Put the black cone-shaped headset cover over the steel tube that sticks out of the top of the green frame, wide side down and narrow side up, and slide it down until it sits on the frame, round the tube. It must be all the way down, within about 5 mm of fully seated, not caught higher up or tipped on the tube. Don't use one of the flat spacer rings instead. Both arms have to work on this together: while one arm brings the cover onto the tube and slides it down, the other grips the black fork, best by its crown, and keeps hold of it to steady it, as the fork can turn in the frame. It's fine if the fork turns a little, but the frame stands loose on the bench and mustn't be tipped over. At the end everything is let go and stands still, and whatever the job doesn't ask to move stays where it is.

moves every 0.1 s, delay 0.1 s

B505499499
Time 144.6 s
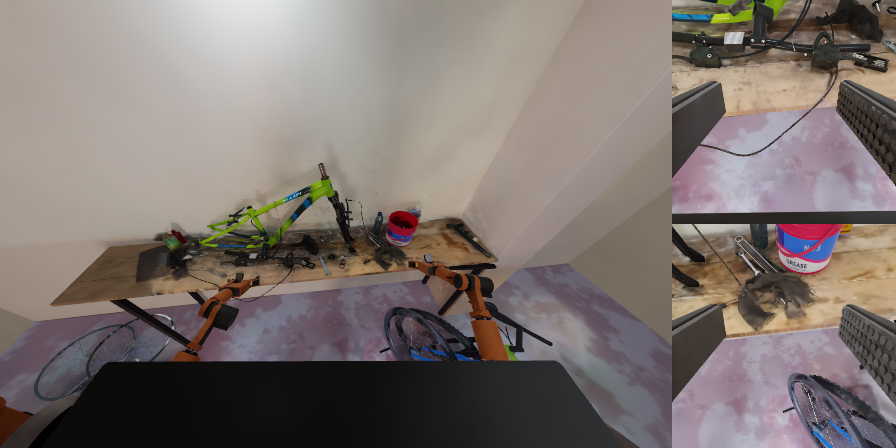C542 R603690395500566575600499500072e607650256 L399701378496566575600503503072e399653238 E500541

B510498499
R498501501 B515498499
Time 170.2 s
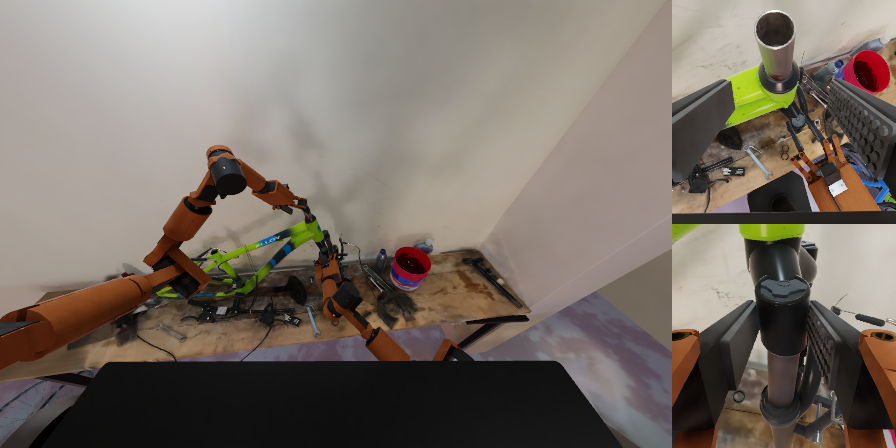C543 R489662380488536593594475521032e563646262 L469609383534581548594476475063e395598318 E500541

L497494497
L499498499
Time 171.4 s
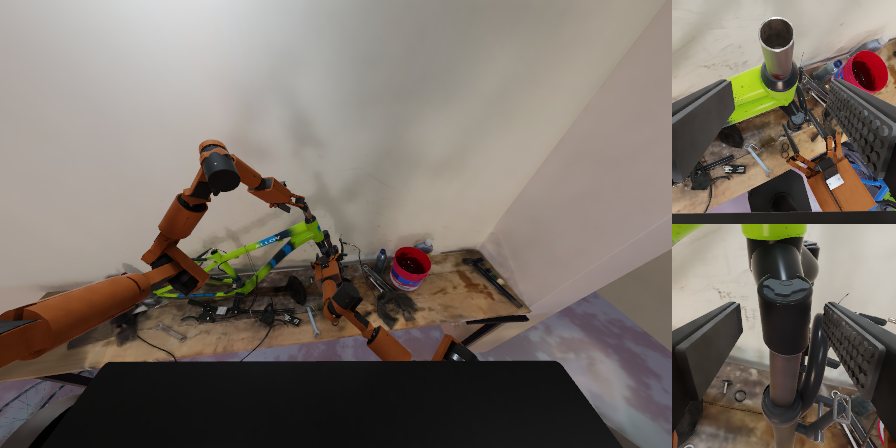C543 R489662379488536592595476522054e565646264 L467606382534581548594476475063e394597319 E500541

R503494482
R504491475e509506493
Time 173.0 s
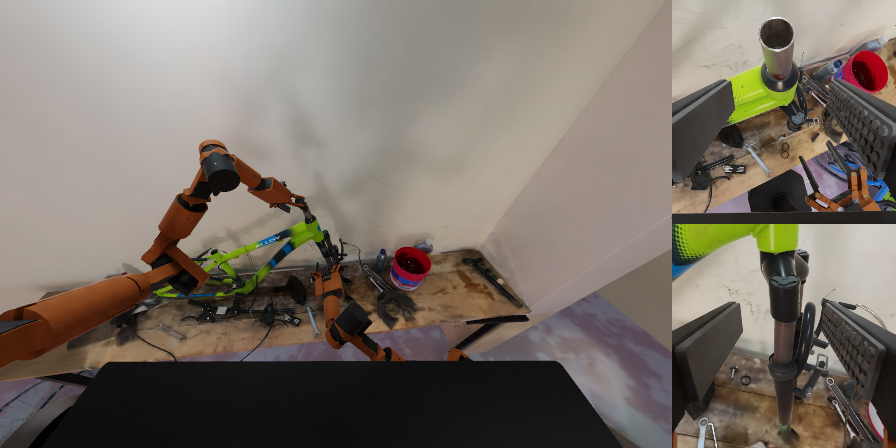C543 R491655363488536592595476522054e569650257 L467606382534581548594476475063e394597319 E500541

hold
hold
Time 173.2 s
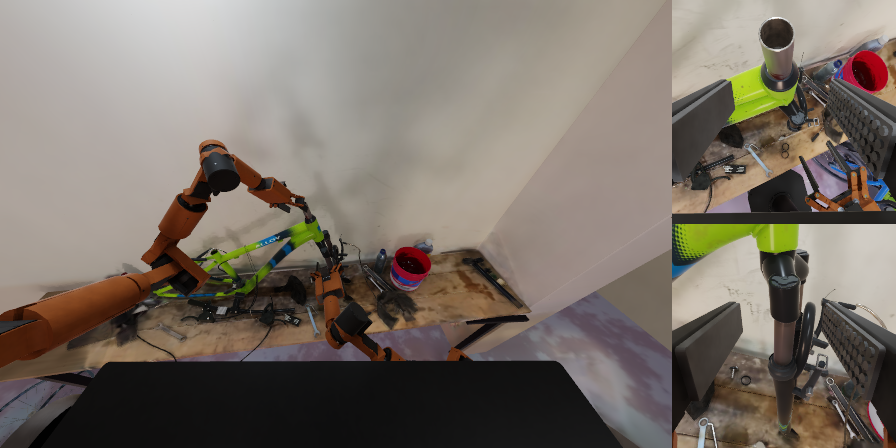C543 R491655363488536592595476522054e569650257 L467606382534581548594476475063e394597319 E500541

hold
hold
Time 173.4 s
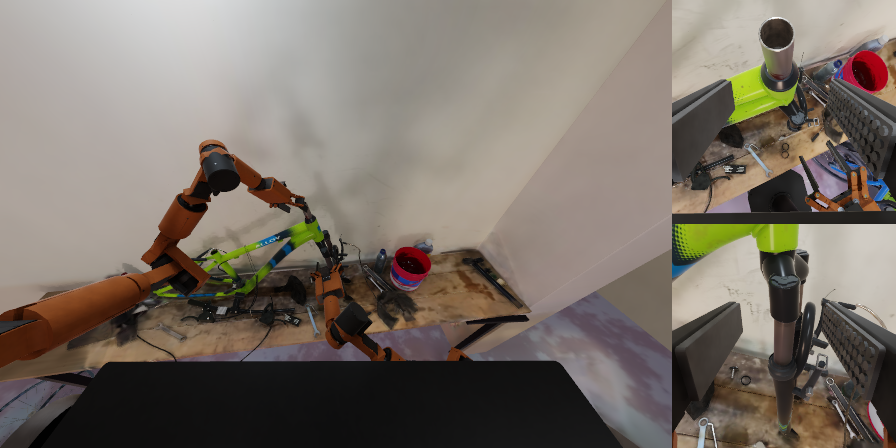C543 R491655363488536592595476522054e569650257 L467606382534581548594476475063e394597319 E500541

hold
hold
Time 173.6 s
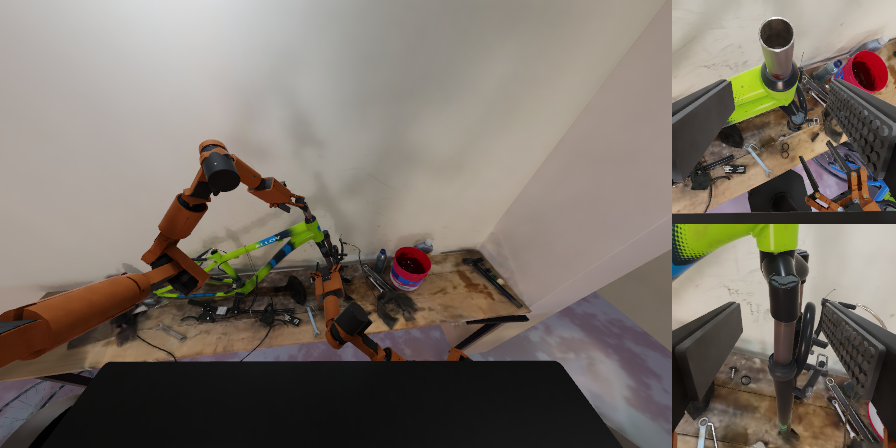C543 R491655363488536592595476522054e569650257 L467606382534581548594476475063e394597319 E500541

hold
hold
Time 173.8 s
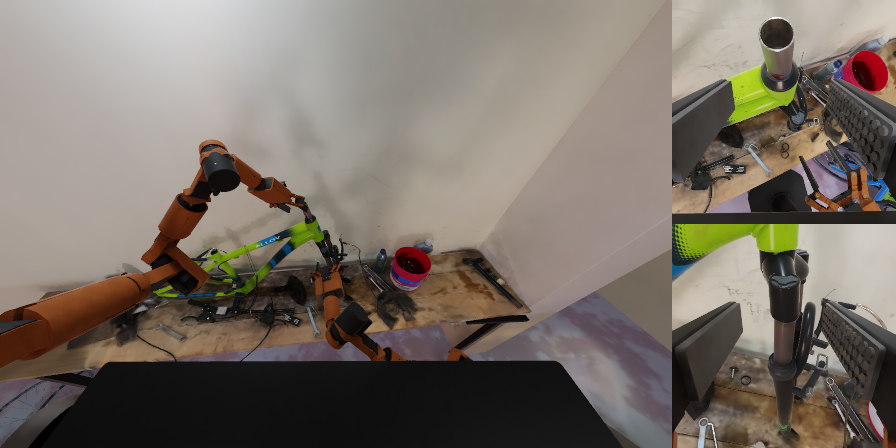C543 R491655363488536592595476522054e569650257 L467606382534581548594476475063e394597319 E500541

done
